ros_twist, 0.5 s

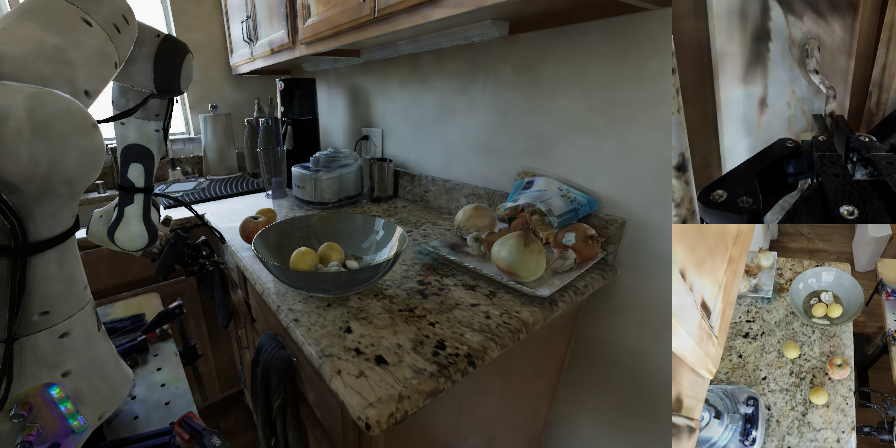R 313 481 -121, 81 -4 -58, -58 2 -81, 11. Camera 112 -474 348, 52 77 -36, 82 -57 -3

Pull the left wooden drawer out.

twist: {linear: {x: -0.159, y: 0.006, z: 0.002}, angular: {x: 0.00, y: 0.01, z: 0.01}}
gripper: {position: 0.000}
